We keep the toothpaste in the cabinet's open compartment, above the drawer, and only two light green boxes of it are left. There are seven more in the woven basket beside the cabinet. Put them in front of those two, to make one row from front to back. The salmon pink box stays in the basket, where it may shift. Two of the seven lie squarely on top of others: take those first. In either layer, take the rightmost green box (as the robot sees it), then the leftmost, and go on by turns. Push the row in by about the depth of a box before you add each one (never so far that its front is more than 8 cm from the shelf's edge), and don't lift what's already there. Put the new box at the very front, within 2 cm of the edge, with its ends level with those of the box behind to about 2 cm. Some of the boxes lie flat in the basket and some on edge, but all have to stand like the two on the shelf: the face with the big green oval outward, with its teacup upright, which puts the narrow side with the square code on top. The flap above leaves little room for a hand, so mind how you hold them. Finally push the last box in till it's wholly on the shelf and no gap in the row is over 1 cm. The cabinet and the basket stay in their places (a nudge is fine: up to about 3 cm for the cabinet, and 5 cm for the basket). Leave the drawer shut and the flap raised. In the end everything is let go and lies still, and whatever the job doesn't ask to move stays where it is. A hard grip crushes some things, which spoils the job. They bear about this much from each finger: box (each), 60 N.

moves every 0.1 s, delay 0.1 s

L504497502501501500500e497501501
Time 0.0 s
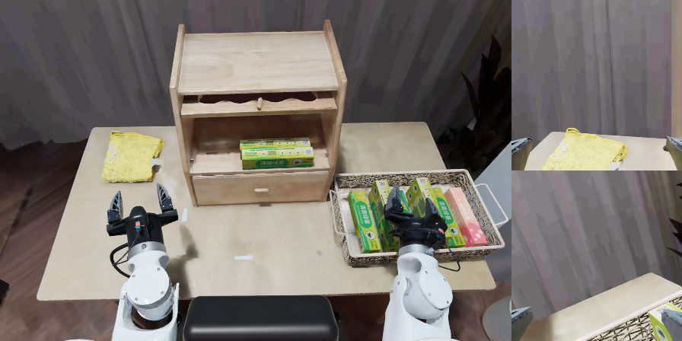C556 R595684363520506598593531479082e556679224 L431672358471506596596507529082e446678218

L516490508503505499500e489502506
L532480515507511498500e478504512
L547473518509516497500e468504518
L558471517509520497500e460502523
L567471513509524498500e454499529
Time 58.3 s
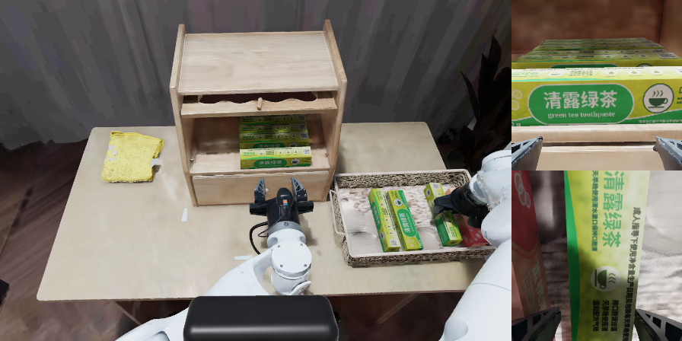C556 R634721369500598517400500498039e599615300 L513682372496521598600500504070e448681270

R499500501500500500485
R499500501500500500491
R499501501500500500491
R499501501500500500491
hold
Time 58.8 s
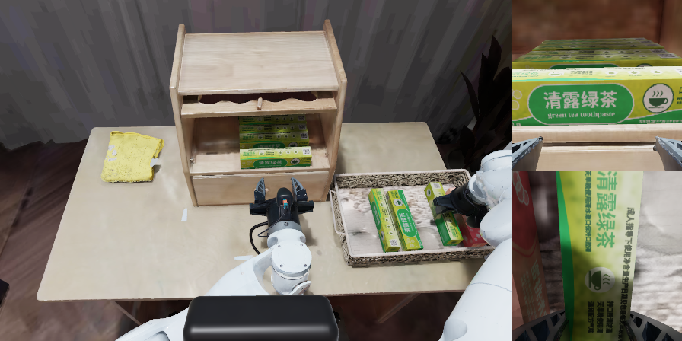C556 R634721369500598518400500498027e599614300 L513682372496521598600500504070e448680270

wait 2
R499496500 L500500503
R499491500 L500500506
R500470500 L499500517
R502453500 L498500526
R500438497 L496500531
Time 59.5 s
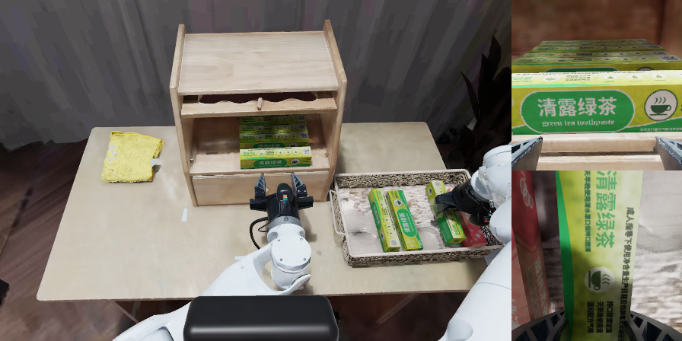C556 R633714368500599516400500498027e600608298 L513682376497521598600500504070e449680273

R499434490 L497501533
R491431486502500504490 L497501533
R482431483502500506490 L496500532
R467439485502502508490 L497501524
R455447489502503510490 L497501517
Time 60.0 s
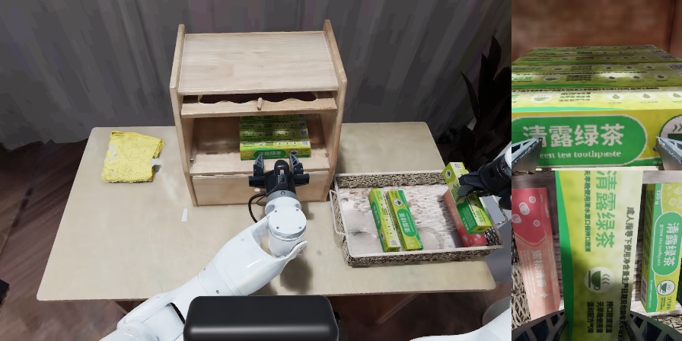C556 R628683361496599516400496499027e606586284 L512681392497521598600500503070e451676281

R439468495502507512490e493470481 L498501508
R431484500502512512490e485470492 L498501503
R427495496500518511490 L500501483
R424498496501524511490 L501501465
R420499495503529511490e472466497 L498501446500504500500
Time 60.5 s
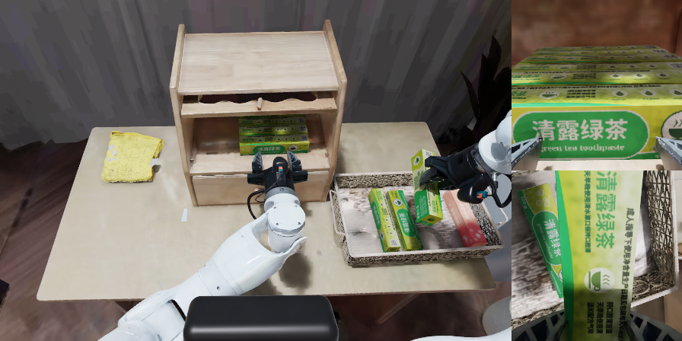C556 R596671360479595524406474522027e601571275 L512681390496521598600500505070e449676280

R417500494503531510490e472470498 L491499437500506500500
R418501495503532508490 L468497447500513500500
R418500500504530506490 L452493460500521499500
R418500504503529503490 L436490473501522500500
R416502506501528502490 L438487477501524499500
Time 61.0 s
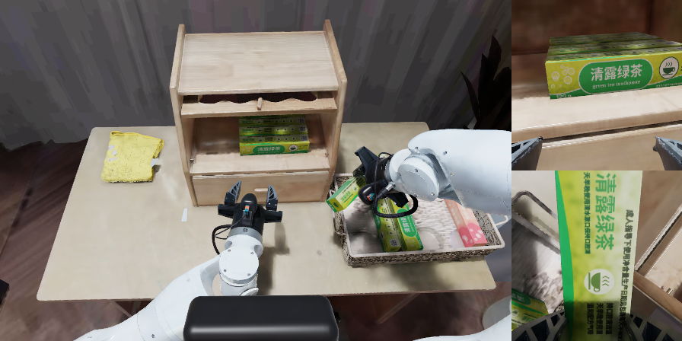C556 R557671363486589544441457568027e587560279 L496682366518521596598500481070e419674263

R418501509500527501490 L438489481500522500500
R421501512500527500490 L441490483500521501500
R433499515501524500490e454521543 L461494489501514501500
R443500514501520501490e456522534 L477498495501506501500
R461500512500515502490 L493501496
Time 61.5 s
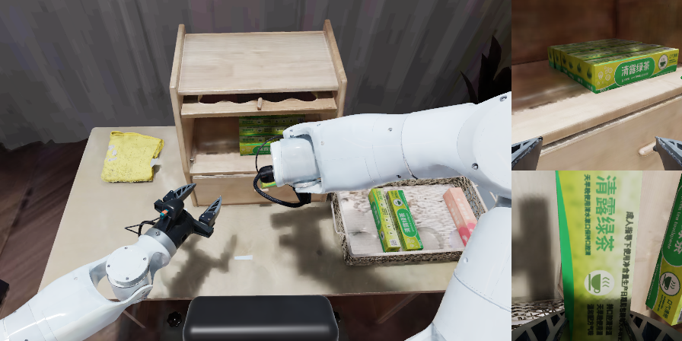C556 R522671368510589545483457589027e565564300 L470677359549520585586500449070e383641252

R474499511500509501490 L496501499
R489499508501505500490e476497501
R495499504e478491494
R502496504
R502495505
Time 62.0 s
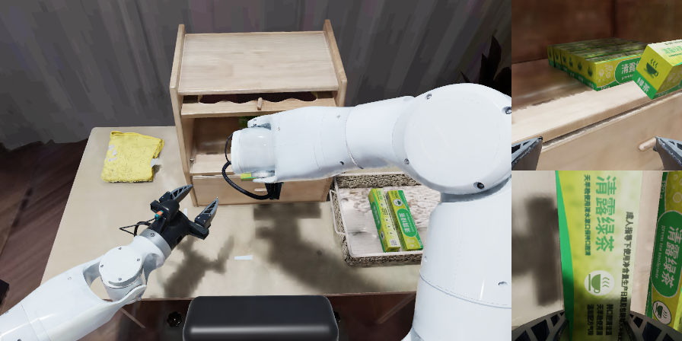C556 R513672370515589543494457590027e552566304 L469678358550520584586500449070e382639252

R500497503
R500498502
R500498502
hold
hold
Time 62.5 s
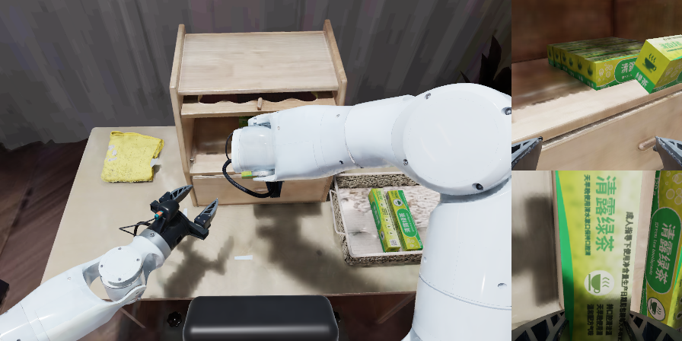C556 R513671371515589544495456590027e551566304 L469678358550520584586500449070e382639251

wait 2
R500500502
R500500505
R499503512500501500490e483499499
R498506518e478502502
R500507522500501499490
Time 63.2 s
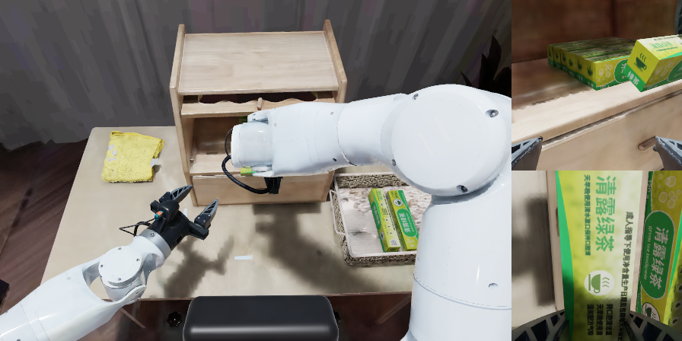C556 R512672375515589544495457590027e548566304 L469678358550520584586500448070e382639251

R500511522
R499516518498500500490
R499517516
R500512511
R500509505
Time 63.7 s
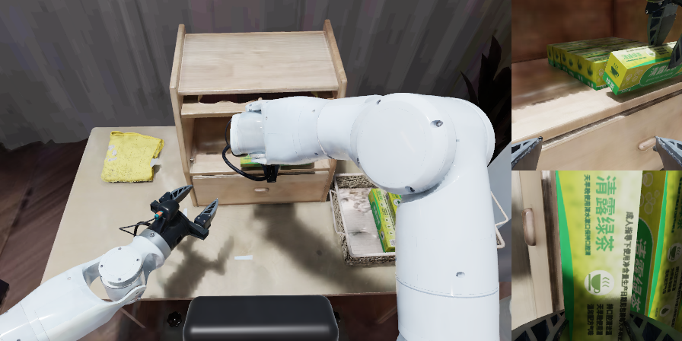C556 R512677384515589543495458590027e542572308 L469678358550520584586500448070e382639251

R500505502e493502500
R500503500e493500499
hold
hold
hold
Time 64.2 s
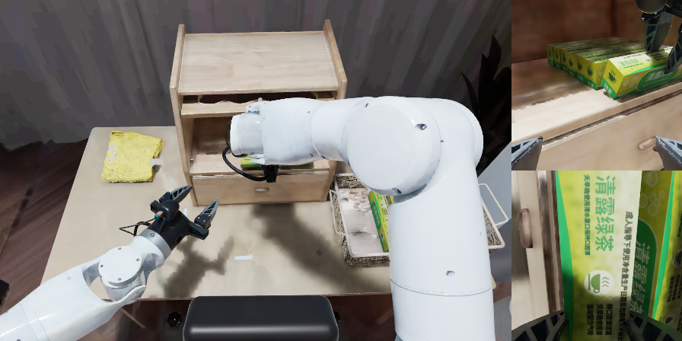C556 R512679385515589542495458591027e540573309 L469678358550520584586500448070e382639251

hold
R500500502500501500519
R500500503500501500519
R500501502500500500513
R501503500
R501495498
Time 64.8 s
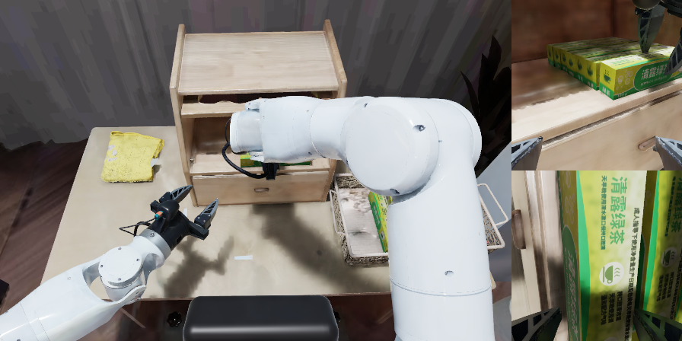C556 R512678387515589543496457590045e540572308 L469678358550520584586500448070e382639251

R501488495
R501477487
R502471480
R505473475499502500500 L502500501
R510478473498505501500 L503500501500499500500
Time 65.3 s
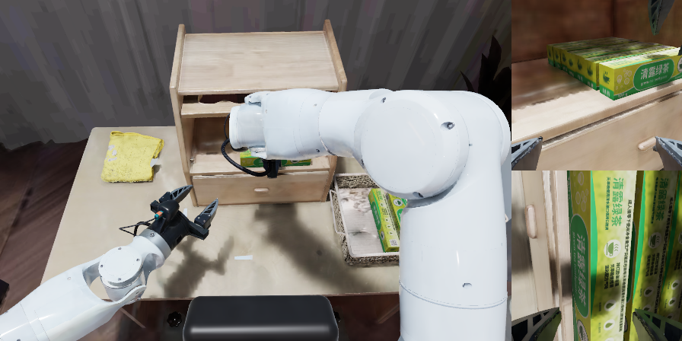C556 R512668381516589543496458590045e543566303 L469678358550520584586500448070e383640252

R524488474496512503500 L516501505500494500500
R536496477494518505500e518487488 L529503509500490500500
R553501478493526508500e525490489 L545502512500486499500
R564501479493532509500 L552503515500482499500
R571512482494535511500 L558503515500481499500
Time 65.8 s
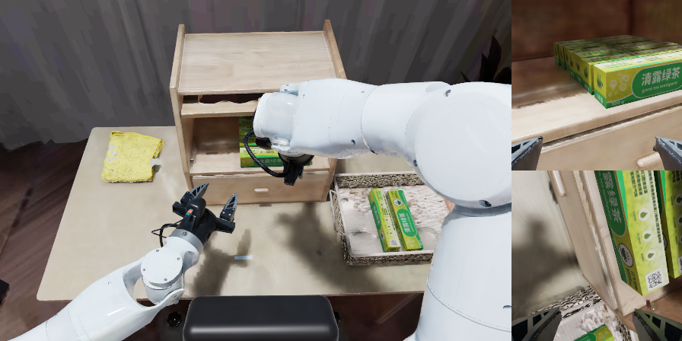C556 R529664369518594528530467590045e553559297 L482679363534521592594501466070e397659256

R569523485495536513500 L556505516500481500500
R571540489496537513500e539516504 L555506516500482500500
R570551494497537513500e537524509 L553508515499483500500
R571557496499537513500 L538507511499487501500
R570558497502537513500 L524506508500492501500
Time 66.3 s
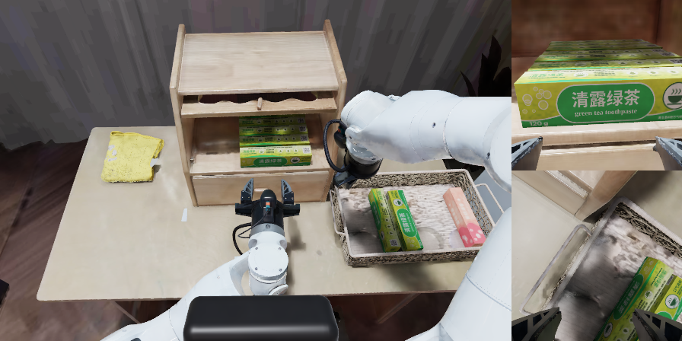C556 R563680365507599515584486552045e574566297 L509681370502521598600499498070e438680268

R561558495502532511500 L510504505500496501500
R552558495502527509500 L504501501
R533548496502517506500
R520539495501510503500e518530503
R506522497500505501500e511518502
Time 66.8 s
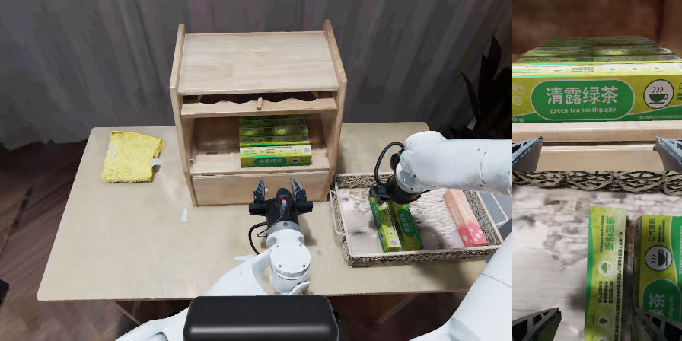C556 R588705365499598520600499508045e589582300 L513682372497521598600500503070e447681270

R501511497
R498503499
R499502498
R499502498
R499502498
R499502498
R500502498
hold
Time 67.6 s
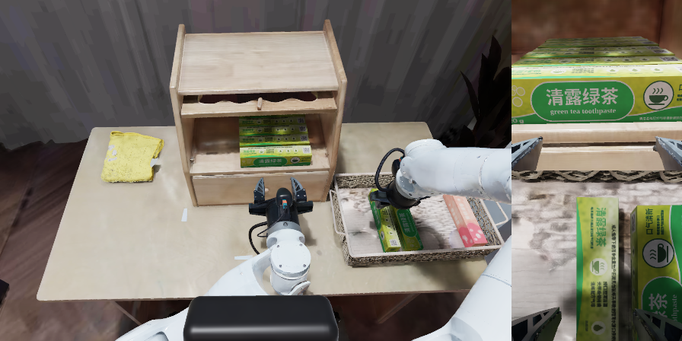C556 R589709364499598520600499505045e592586300 L513682372497521598600500504070e447681270

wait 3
R500503500
R500506499
R501507500
R501507500
R501507500
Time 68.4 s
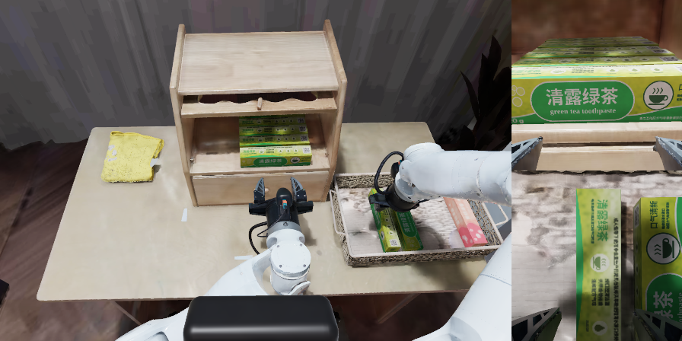C556 R589712363499598519600500505045e592588301 L513682372497521598600500504070e447681270

R501507500
R501507501
R501507501
R501506501
R500506502
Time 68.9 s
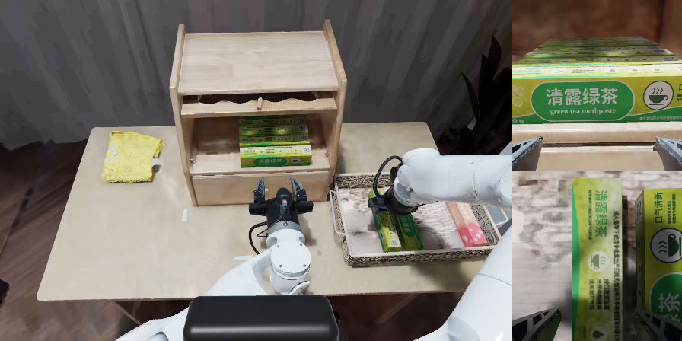C556 R590716363499598519600500505045e592590302 L513682372497521598600500504070e447681270

R500507502
R500507501
R500507501
R500507502
R500507501
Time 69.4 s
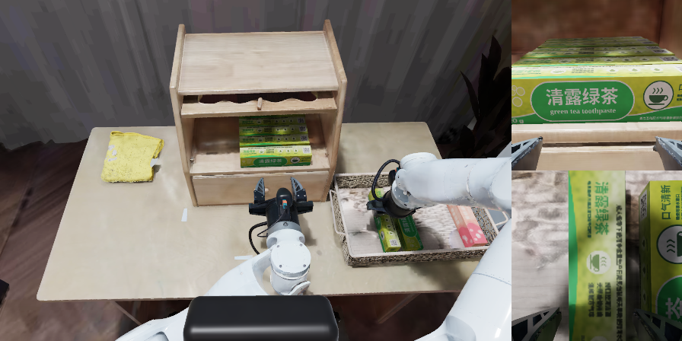C556 R590719363499598519600500505045e591593304 L513682372497521598600500504070e447681270

R500506501
R500504501500499500472
R500502502500499500472
R500500502500499500484
R500500501500500500489
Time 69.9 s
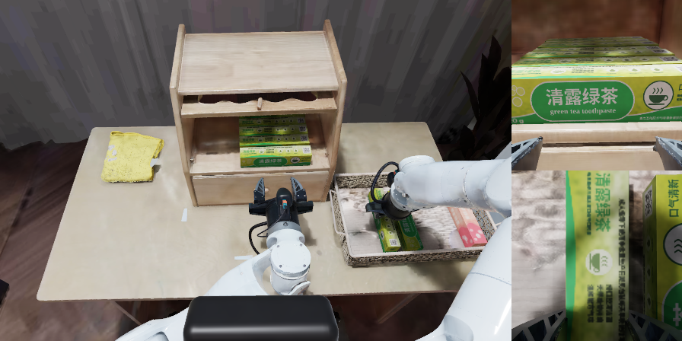C556 R590722363499598519600500505029e591595304 L513682372497521598600500504070e447681270

R500500501500500500490
R500500500500500500491
R500495500500500500491 L500500503
R500491500 L500500506
R501470502 L499500517
R501453502 L498501526
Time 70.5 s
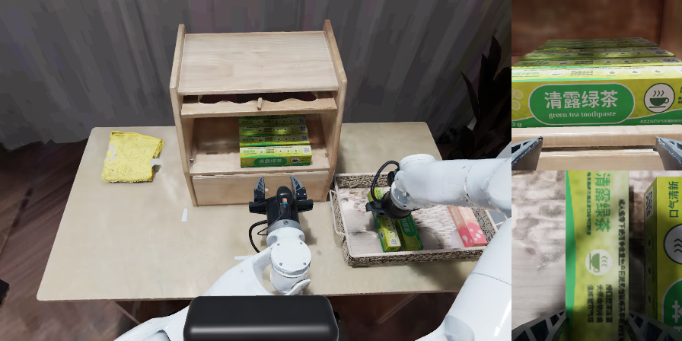C556 R589719363498598518600501506028e591592303 L513682374497521598600500503070e448680271

R500439503 L497500532
R500434498e514465467 L497500534
R495431496502500497490e511465464 L496500534
R488431495502500495490 L496500534
R474438495502497492490 L497501526
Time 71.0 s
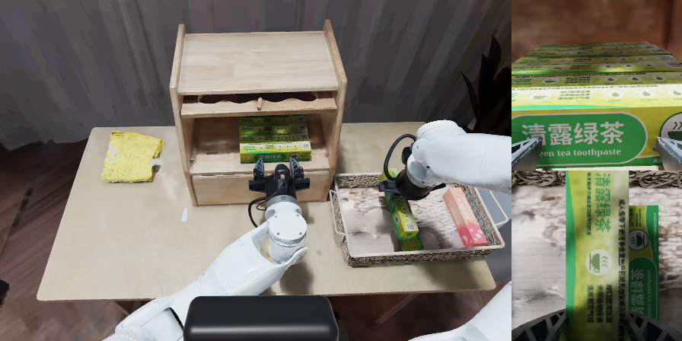C556 R589690360502598518600497505028e594576291 L513682389497521598600500503070e451677279

R469445496502495489490 L496500518
R457466496502488488490 L498501508
R451482500503482487490 L498501503
R445494499503474487490 L500501482
R444498500504468488490 L501500464
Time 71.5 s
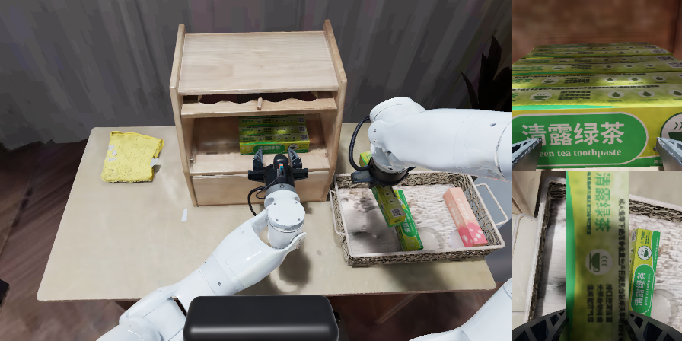C556 R569671359517595524594477524027e581561287 L512681394496520598600500504070e450675282

R443501499505464489490e486499508 L497500445500503499500
R443500500506463490490e490501508 L490498437500506499500
R441500505506463494490 L469497447500514499500
R441500509504463496490 L451493461500520499500
R444500512502464498490 L436490473501521500500
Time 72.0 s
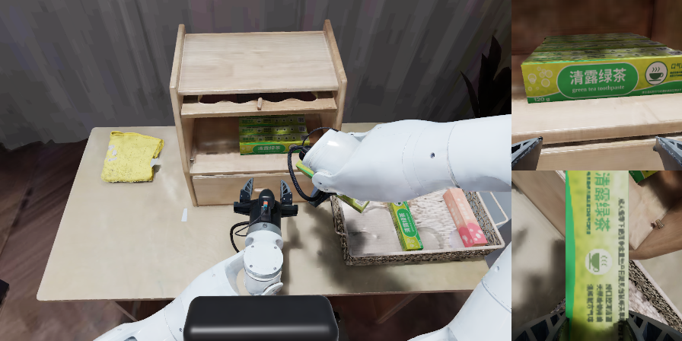C556 R541671361511589544556458571027e574560292 L503682369510521597599500489070e430676266

R445500515501464500490 L437487477501524499500
R453499518501467500490e499511513 L438488481501522500500
R460499517501470500490e497511513 L440489483501520500500
R471499515500479501490 L461494488500514500500
R482499514500485500490 L478497495500507502500
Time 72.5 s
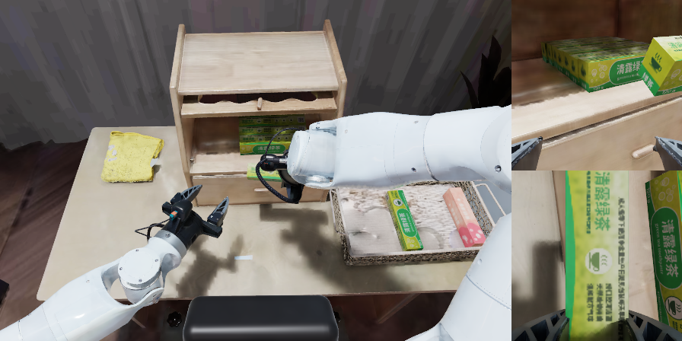C556 R516671368483589543505457590027e571564297 L473678359547520586588499452070e386646253

R490499511501492500490 L493500497
R497499507 L496501500
R499499503
R500499502
R500499501
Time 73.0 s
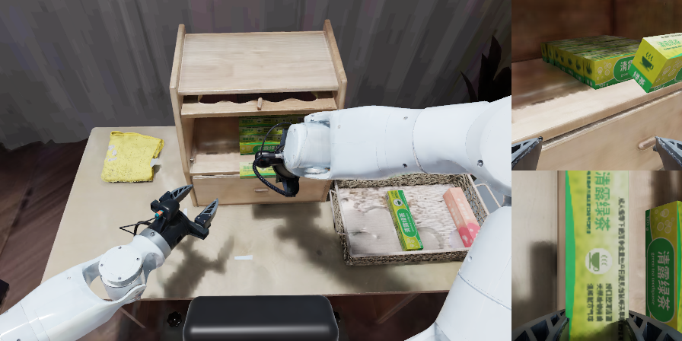C556 R512671371479588542496457590027e568565299 L469678358551521584586500448070e382639251

R500498502
R500498502
R500499501
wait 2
R499500503
R499500505
R500503512499499500490
R500506518
R501509523
R500512522
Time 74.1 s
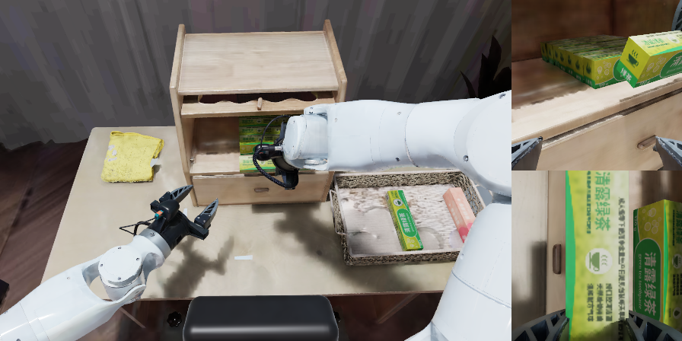C556 R512672377478588541495457590027e567567302 L469678358551521584585500448070e382639251

R500515519499501500490
R500517517
R500513511
R501509506
R501505502e503506503
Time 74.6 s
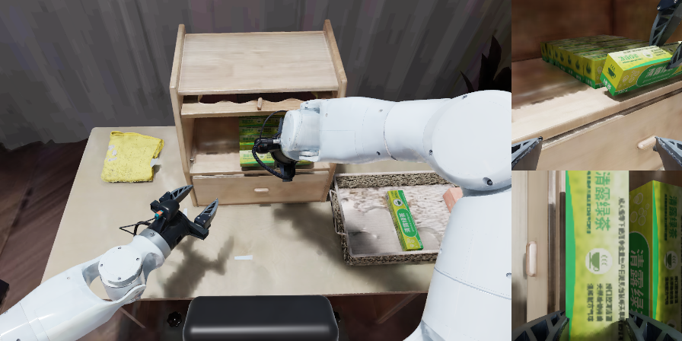C556 R512678385479589541495457590027e563573307 L469678358551521584585500448070e382639251

R501503500
hold
hold
hold
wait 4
R500500502499500500519
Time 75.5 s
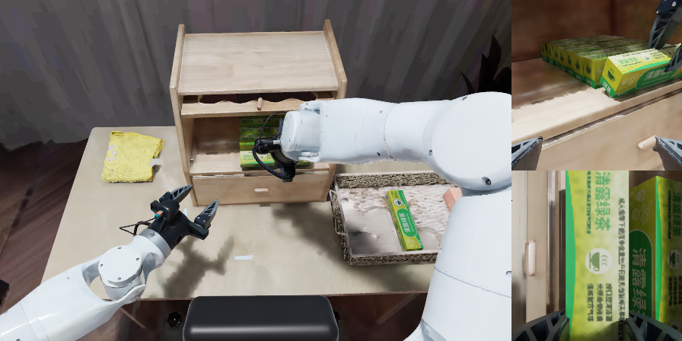C556 R512679385479589541495457590027e564574308 L469678358551521584585500448070e382639251

R499500503499500500519
R499499504500500500512
R498501501
R499494498
R499486495
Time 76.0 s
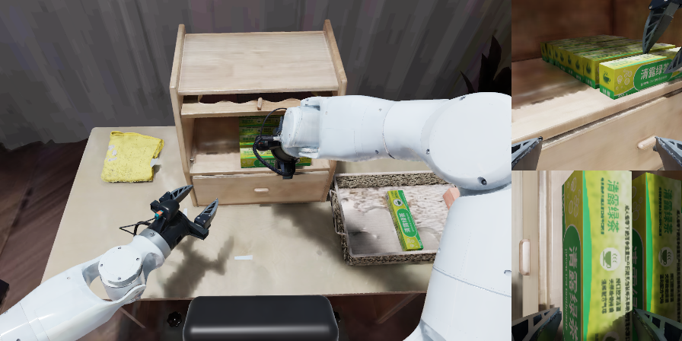C556 R512678387479589540496458591045e564574308 L469678358551521584585500448070e382639251

R499476488
R500470481
R504471476498499498500 L501500501500499500500
R508475475496498497500 L503500501
R520486478492492493500e510489486 L517500505500494499500
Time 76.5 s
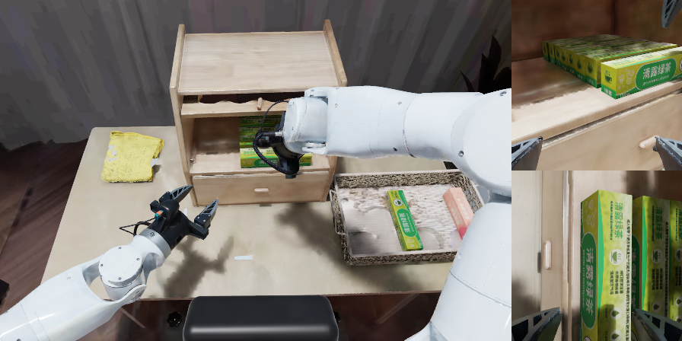C556 R513667378480591538494461592045e567566301 L469678358550521584586500449070e384641252

R533495480488487489500e508495492 L529501509500489500500
R549499483487482487512 L547501510501486499500
R560498484488476485512 L554502514501483499500
R570498484490472484506 L559504515500482498500
R572499484492469484500 L557504516500481499500
